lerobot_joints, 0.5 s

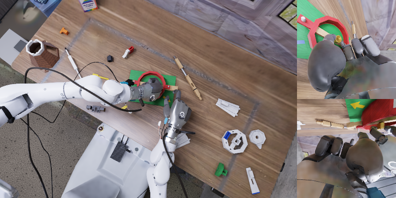R joints -68 -29 -24 -110 -41 -17 -16, 559 -122 103, 58 46 -67, -80 45 -39, 23, tips -35 -150 236, -34 -181 238, -13 -152 139, 9 -147 136, 26 -157 126. L joints 15 34 63 -102 98 -33 -25, 572 -12 71, 69 27 -67, 33 -94 -4, 22, tips -34 143 236, -34 174 236, -12 143 142, 9 141 144, 23 151 131. Camera 318 -134 956, 20 11 -97, 48 -88 0
{"right_j1.pos": -67.5, "right_j2.pos": -28.7, "right_j3.pos": -24.0, "right_j4.pos": -110.1, "right_j5.pos": -41.4, "right_j6.pos": -17.0, "right_j7.pos": -16.5, "right_grip.pos": 24, "right_thumb_x.pos": -34.9, "right_thumb_y.pos": -150.4, "right_thumb_z.pos": 235.8, "right_index_x.pos": -33.9, "right_index_y.pos": -181.5, "right_index_z.pos": 237.6, "right_middle_x.pos": -13.5, "right_middle_y.pos": -151.8, "right_middle_z.pos": 139.1, "right_ring_x.pos": 8.7, "right_ring_y.pos": -147.2, "right_ring_z.pos": 136.1, "right_little_x.pos": 26.3, "right_little_y.pos": -157.0, "right_little_z.pos": 125.7, "left_j1.pos": 15.1, "left_j2.pos": 33.9, "left_j3.pos": 63.2, "left_j4.pos": -102.4, "left_j5.pos": 98.0, "left_j6.pos": -33.1, "left_j7.pos": -25.2, "left_grip.pos": 23, "left_thumb_x.pos": -34.2, "left_thumb_y.pos": 143.3, "left_thumb_z.pos": 236.3, "left_index_x.pos": -34.2, "left_index_y.pos": 173.6, "left_index_z.pos": 236.4, "left_middle_x.pos": -11.9, "left_middle_y.pos": 143.5, "left_middle_z.pos": 142.3, "left_ring_x.pos": 9.2, "left_ring_y.pos": 141.4, "left_ring_z.pos": 143.8, "left_little_x.pos": 23.3, "left_little_y.pos": 151.0, "left_little_z.pos": 131.4}

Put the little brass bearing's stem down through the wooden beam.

{"right_j1.pos": -67.5, "right_j2.pos": -28.7, "right_j3.pos": -24.0, "right_j4.pos": -110.1, "right_j5.pos": -41.4, "right_j6.pos": -17.0, "right_j7.pos": -16.5, "right_grip.pos": 24, "right_thumb_x.pos": -34.9, "right_thumb_y.pos": -150.3, "right_thumb_z.pos": 235.8, "right_index_x.pos": -33.9, "right_index_y.pos": -181.6, "right_index_z.pos": 237.6, "right_middle_x.pos": -13.5, "right_middle_y.pos": -151.8, "right_middle_z.pos": 139.1, "right_ring_x.pos": 8.7, "right_ring_y.pos": -147.2, "right_ring_z.pos": 136.1, "right_little_x.pos": 26.3, "right_little_y.pos": -157.0, "right_little_z.pos": 125.7, "left_j1.pos": 15.3, "left_j2.pos": 33.7, "left_j3.pos": 63.4, "left_j4.pos": -101.6, "left_j5.pos": 98.6, "left_j6.pos": -32.7, "left_j7.pos": -24.7, "left_grip.pos": 0, "left_thumb_x.pos": -34.1, "left_thumb_y.pos": 143.2, "left_thumb_z.pos": 236.4, "left_index_x.pos": -34.2, "left_index_y.pos": 173.5, "left_index_z.pos": 236.3, "left_middle_x.pos": -11.9, "left_middle_y.pos": 143.5, "left_middle_z.pos": 142.3, "left_ring_x.pos": 9.2, "left_ring_y.pos": 141.4, "left_ring_z.pos": 143.8, "left_little_x.pos": 23.3, "left_little_y.pos": 151.0, "left_little_z.pos": 131.4}
